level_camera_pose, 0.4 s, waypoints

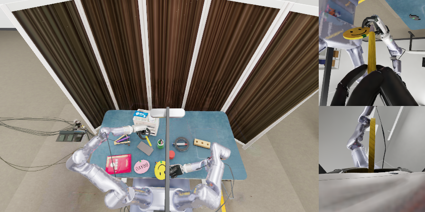R 47 1068 223, -80 -57 -20, -60 75 28, 6, tips -11 100 105, -30 104 136, -31 74 86, -43 74 67, -58 71 57. L -90 930 426, 63 45 -63, 66 11 74, 12, tips 17 98 110, 43 106 137, 34 77 77, 47 83 63, 62 81 51. Camera 1289, 0 79 62, 100 0 0
R512767306420443480440575528006t500500500i500500500m500500500r500500500l500500500 L478732357563545437566511574012t500500500i500500500m500500500r500500500l500500500

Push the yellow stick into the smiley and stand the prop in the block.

R497757307436438455424561524000 L475720346551529419580520557000
